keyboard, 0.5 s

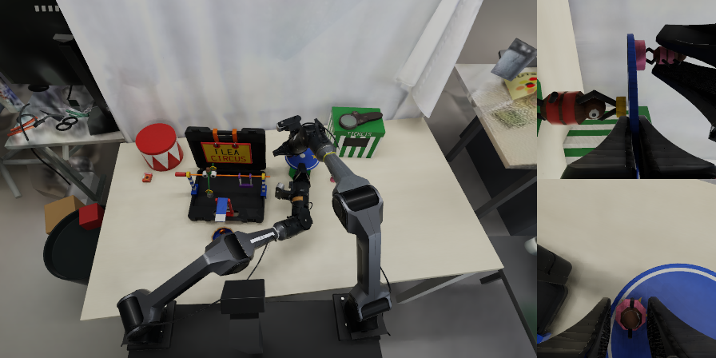R 79 799 642, -21 88 44, 91 1 42, 25. L 120 835 589, 10 0 100, -1 -100 0, 5. Camera 950, 0 84 54, 100 0 0

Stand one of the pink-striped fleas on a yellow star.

R> d3 r18 s10 L> f1 x5
